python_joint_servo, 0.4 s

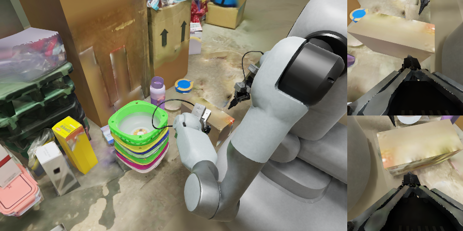R joints -76 43 11 89 3 0 -43, 288 -214 124, 25 62 -75, 93 -37 0, 0. L joints 52 -58 18 -89 3 17 40, 307 -32 129, 10 -67 -74, -99 -14 0, 0. Camera -55 651 1053, 42 -51 -74, -77 -64 0
right.servo_j([-1.333, 0.752, 0.197, 1.557, 0.054, -0.005, -0.756])
right.gripper.move(0.000)
left.servo_j([0.913, -1.019, 0.308, -1.557, 0.052, 0.305, 0.691])
left.gripper.move(0.000)

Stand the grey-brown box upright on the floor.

right.servo_j([-1.276, 0.842, 0.131, 1.425, -0.011, 0.056, -0.726])
left.servo_j([0.898, -1.088, 0.347, -1.402, 0.084, 0.216, 0.666])
